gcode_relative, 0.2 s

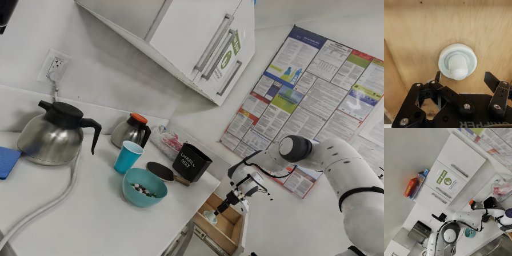R 553 -376 -90, 21 11 -97, -45 89 0, 87. Camera 66 667 415, 70 -70 -14, -54 -65 53

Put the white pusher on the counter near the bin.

G91 G1 X0.9 Y0.2 Z-7.0 A-0.1 B-0.1 C0.0 S87.8
